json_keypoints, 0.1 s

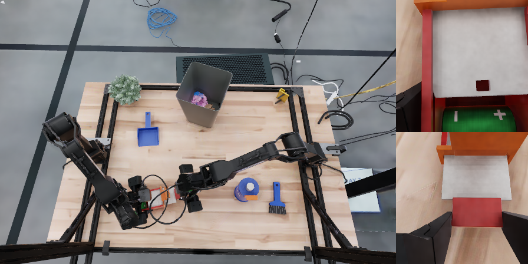R -155 91 56, -14 59 -80, 97 25 1, 44. L -186 220 32, 10 -46 -88, -97 -22 0, 72. Camera -312 22 1031, 40 0 -92, 2 -100 0
{"right": {"points": [-138.2, 21.2, 152.3, -186.0, 83.5, 56.1, -124.2, 99.5, 56.9]}, "left": {"points": [-198.9, 275.4, 137.8, -231.3, 209.3, 32.4, -141.4, 230.0, 32.1]}}

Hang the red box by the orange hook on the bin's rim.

{"right": {"points": [-139.9, 26.2, 152.4, -166.6, 94.7, 57.1, -147.2, 99.6, 57.2]}, "left": {"points": [-198.9, 275.3, 138.0, -211.4, 213.7, 32.6, -161.4, 225.2, 32.4]}}
